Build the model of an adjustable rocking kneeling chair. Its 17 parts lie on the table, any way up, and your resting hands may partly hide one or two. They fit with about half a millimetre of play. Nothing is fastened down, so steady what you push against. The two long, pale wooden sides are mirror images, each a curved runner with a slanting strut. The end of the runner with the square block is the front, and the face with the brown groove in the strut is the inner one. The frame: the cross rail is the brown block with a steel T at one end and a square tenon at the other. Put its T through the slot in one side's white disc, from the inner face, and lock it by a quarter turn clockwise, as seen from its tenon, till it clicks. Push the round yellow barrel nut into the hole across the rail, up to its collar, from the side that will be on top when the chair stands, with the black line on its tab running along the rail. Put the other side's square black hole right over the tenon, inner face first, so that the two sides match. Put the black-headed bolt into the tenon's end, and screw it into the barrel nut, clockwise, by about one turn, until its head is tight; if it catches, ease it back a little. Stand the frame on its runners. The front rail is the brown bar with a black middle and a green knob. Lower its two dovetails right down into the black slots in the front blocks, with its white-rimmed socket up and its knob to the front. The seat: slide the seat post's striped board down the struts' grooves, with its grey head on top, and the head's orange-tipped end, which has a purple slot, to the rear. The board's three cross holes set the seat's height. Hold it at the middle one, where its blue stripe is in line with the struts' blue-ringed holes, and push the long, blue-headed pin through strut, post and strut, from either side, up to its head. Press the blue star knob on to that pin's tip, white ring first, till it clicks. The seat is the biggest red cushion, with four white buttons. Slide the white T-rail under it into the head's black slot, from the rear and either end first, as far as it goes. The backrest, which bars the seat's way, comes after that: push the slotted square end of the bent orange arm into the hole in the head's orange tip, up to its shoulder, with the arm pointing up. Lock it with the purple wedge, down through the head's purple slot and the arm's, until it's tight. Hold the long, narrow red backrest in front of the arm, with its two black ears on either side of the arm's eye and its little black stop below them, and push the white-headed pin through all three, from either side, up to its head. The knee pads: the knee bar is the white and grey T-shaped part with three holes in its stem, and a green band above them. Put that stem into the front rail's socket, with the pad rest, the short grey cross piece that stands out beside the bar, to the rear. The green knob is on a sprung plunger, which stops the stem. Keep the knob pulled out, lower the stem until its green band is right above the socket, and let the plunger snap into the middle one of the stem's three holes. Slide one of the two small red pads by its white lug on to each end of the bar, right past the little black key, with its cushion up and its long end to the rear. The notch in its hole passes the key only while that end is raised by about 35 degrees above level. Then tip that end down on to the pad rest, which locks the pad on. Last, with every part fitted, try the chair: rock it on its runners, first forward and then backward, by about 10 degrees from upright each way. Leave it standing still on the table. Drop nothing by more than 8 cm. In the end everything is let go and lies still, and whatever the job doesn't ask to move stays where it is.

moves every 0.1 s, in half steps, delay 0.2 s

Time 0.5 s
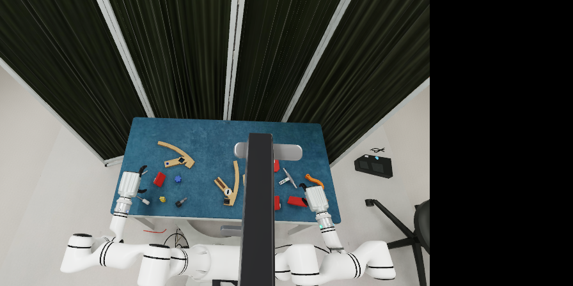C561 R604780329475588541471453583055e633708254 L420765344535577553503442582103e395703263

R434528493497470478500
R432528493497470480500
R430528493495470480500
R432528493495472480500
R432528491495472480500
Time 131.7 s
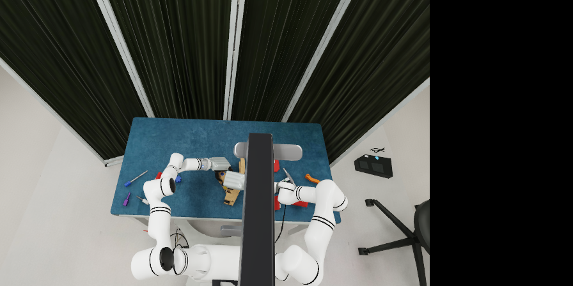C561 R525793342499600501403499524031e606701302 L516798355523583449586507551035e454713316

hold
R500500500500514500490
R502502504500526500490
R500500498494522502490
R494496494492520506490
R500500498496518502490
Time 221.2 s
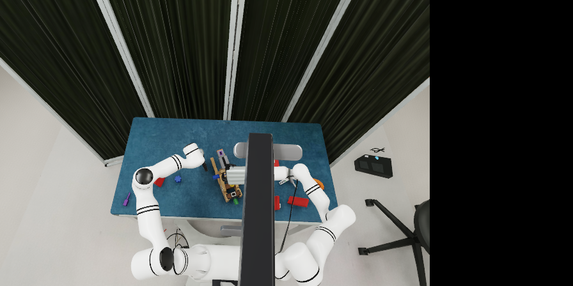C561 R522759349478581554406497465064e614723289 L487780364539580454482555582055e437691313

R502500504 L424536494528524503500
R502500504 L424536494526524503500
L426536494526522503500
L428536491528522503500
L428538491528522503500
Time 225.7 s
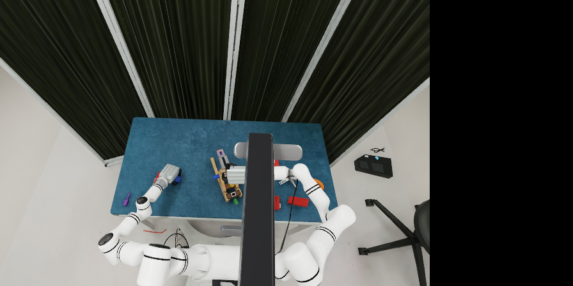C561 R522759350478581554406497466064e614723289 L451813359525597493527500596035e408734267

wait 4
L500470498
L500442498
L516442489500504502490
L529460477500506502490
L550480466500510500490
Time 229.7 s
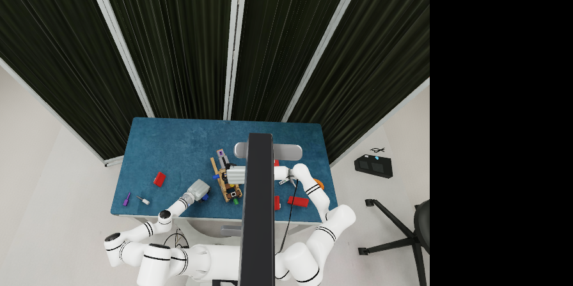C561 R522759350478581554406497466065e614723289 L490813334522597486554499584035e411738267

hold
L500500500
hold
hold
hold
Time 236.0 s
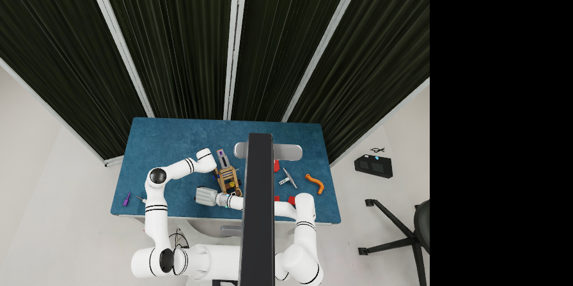C561 R490807333501597526400500505063e592735298 L504789354546572448474566570046e452696318

R500512502 L504506498
R500512504
R500514502
R500514502
R500514502
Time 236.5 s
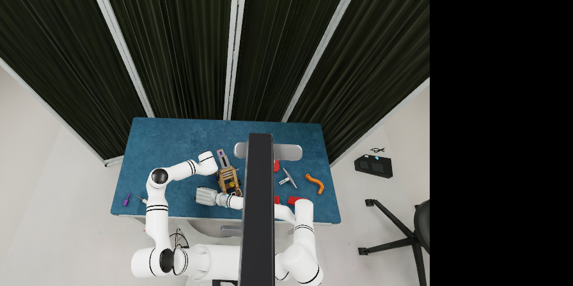C561 R490811334501597526400500505063e591741293 L504790353545572448475566570046e452697318

R502508502
hold
R502500502500502500460 L500500500500498500460
R500500502500502500460 L500500500500498500460
R500498500500500500468 L500500498500500500487
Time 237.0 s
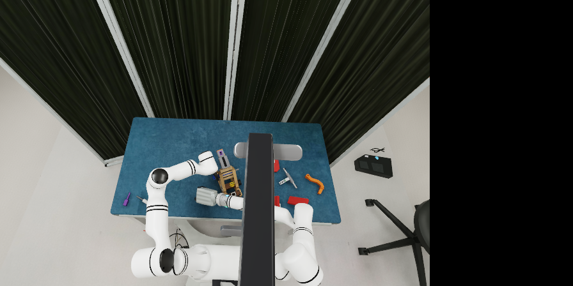C561 R490812334501597525400500506035e591743291 L505790354546572449474566570018e452697318

R500498500500500500472 L500500498500500500486
R502498500500500500472 L500500498500500500486
R500498498500500500472
hold
Re502504494
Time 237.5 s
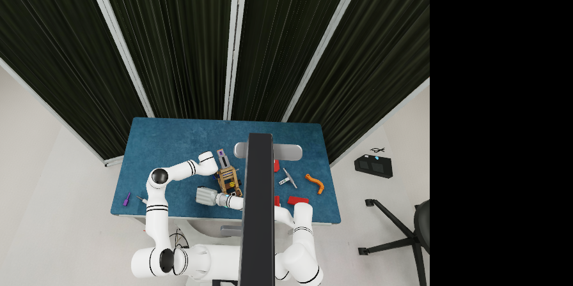C561 R490812334502597525400500506035e591743292 L505790354546572449474566571019e452697318

Re502506494
hold
hold
hold
hold
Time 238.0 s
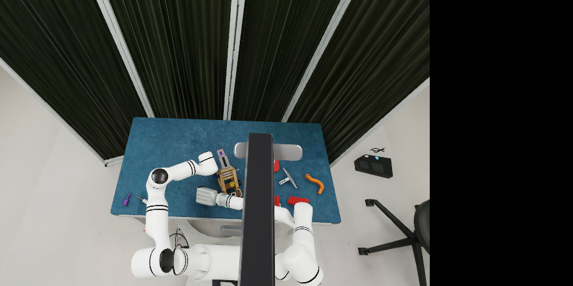C561 R490812334502597525400500506035e591740294 L505790353546572449474566571019e452697318

R502468498e506446544
R502438498e502394580
R519434487500500500490
R539446472500500500490
R548466454496500502490
R550476452494502504490
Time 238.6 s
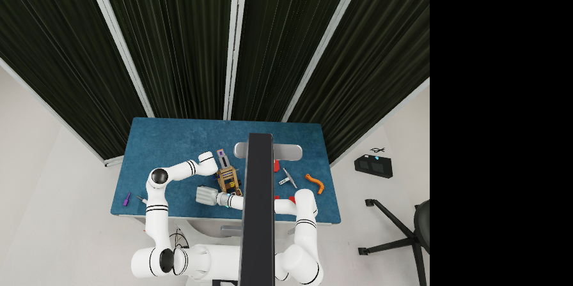C561 R494799328499597523400498506035e596726301 L505790353546572449474566571019e452697318

R550484452492502502490e549478482
R552482459488506505490e555480473
R554478467486508509490
R550478492481512511490
R541478514479516511490e553518437
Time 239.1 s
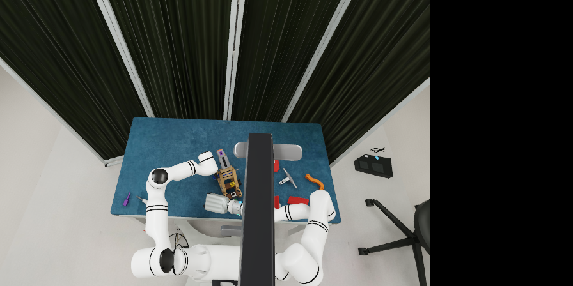C561 R505795317495599514401493510035e607722295 L505790353546572449474566571019e452697318

R536478536477520513490e539532434
R532482543473522513490
R526478541467524518490
R526478541471520515490e506534460
R528480541471520515490e502532464
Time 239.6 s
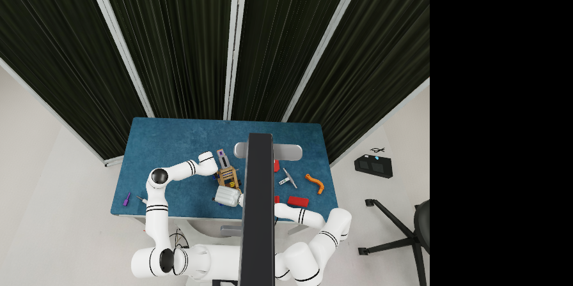C561 R513789324483598492405486528035e617728282 L505790353546572449474566570019e452697318

R530484545479518511490
R528480539473522515490
R530480539471522515490
R542484532471520515490
R551486526473520515490
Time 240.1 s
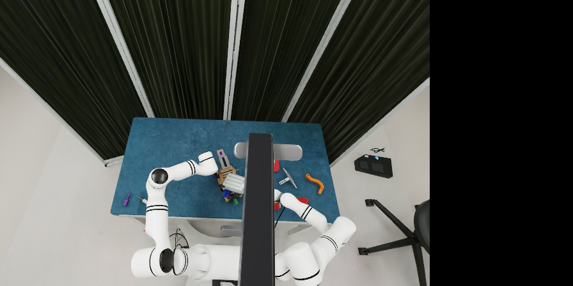C561 R519783333466590472415483550035e619732276 L505790353546572449474566570019e452697318

R561492515471522515490
R567496509471522513490
R563500513471522513490
R555502521471522515490
R542506536473522515490
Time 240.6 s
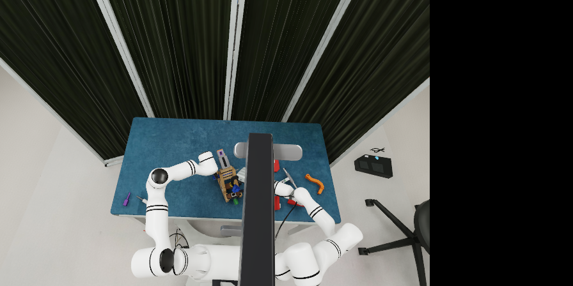C561 R534781338446573457429489570035e621731272 L505790353546572449474566570019e452697318

R530510545473522515490
R516512551473520515490
R513512555473520515490
R513512557473522515490
R511514558473522515490
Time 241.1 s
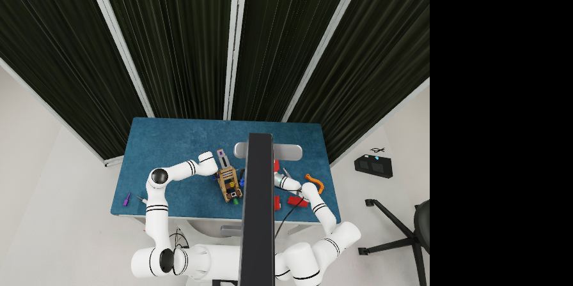C561 R541784349430555454444499583035e618732275 L505790353546572449474566570019e452697318

R511514556475522515490
R508512550477518513490
R506508534484512509490
R503506528488510509490
R503506526486510509490
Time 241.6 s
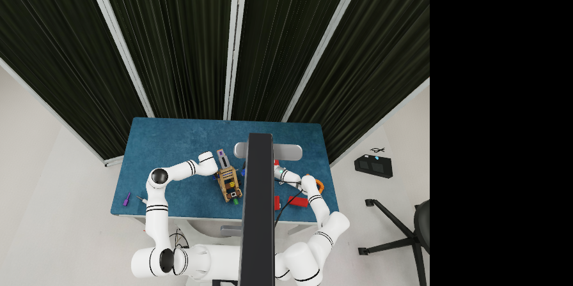C561 R544787362416535458459512591035e612733284 L505790353546572449474566570019e452697318

R503504526488510507490
R501502520492506504490
R501504514492504504490
R500502510494504502490
R492500506496504502490
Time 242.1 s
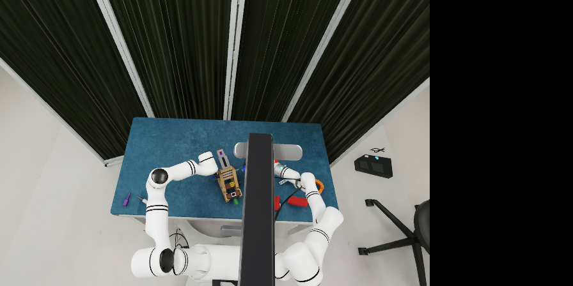C561 R545788367412527461465518592035e608733288 L505790353546572449474566570019e452697318

R488502505
R486504503496502502490
R486502503
R492502500
R498500502
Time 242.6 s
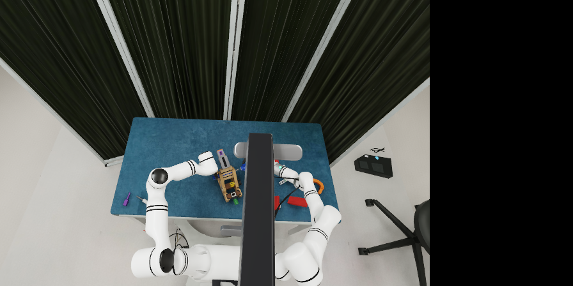C561 R543789368411524462466520592035e607734289 L505790353546572449474566570019e452697318

hold
hold
R496500498500502502490
R492500494
R490502494
R492502496
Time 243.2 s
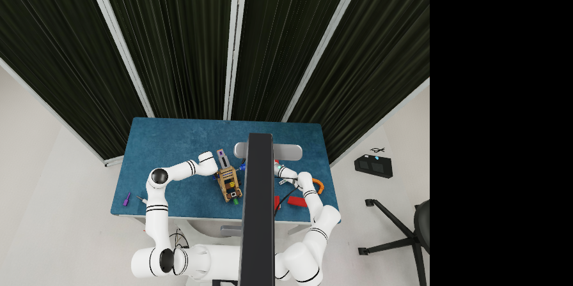C561 R542789368410524463467520592035e607734288 L505790353546572449474566570019e452697318

R492502496
R492502494
R492502494
R490502494
R490500496
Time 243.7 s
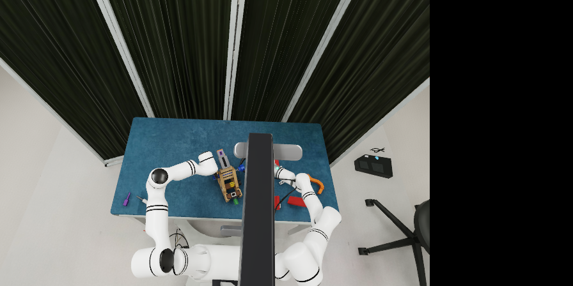C561 R539789367410524463467520592035e608735287 L505790353546572449474566570019e452697318

R492500496
R490500496
R492502496
R492500494
R490500494
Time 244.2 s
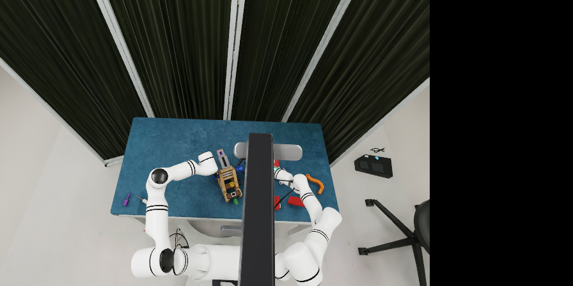C561 R537789366410524463467520592035e608735286 L504790354546573449474566570019e452697318

R488500493
R490500494
R496500496
R498500498
hold
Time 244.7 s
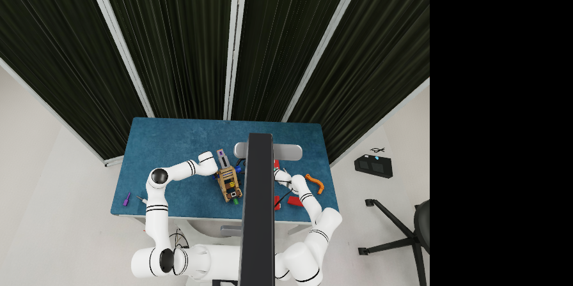C561 R535789365410524463467520592035e609735286 L504790353546573449474566570019e452697318

hold
R496500498
R496500496
R494500496
R494500496
R494500494
R494500494
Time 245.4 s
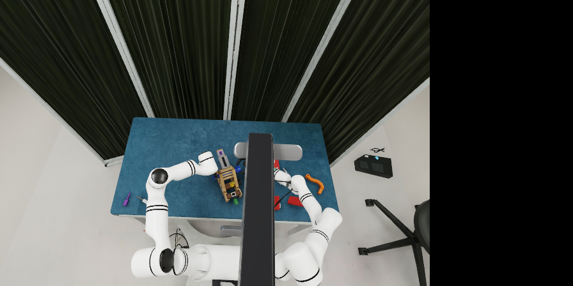C561 R535789365410524464468520593035e609735286 L504790354546573449474566570019e452697318

R494500494
R494500494
R494500494
R494500494
R494500494
R494500494
R498500496
R500500498
R502500498
R504500500
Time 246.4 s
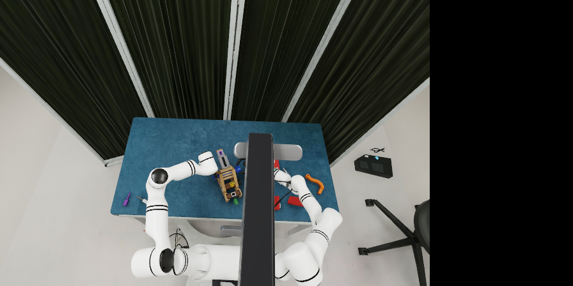C561 R535789365410524463468520593035e609735286 L504790353546573449474566570019e452697318

hold
hold
hold
hold
hold
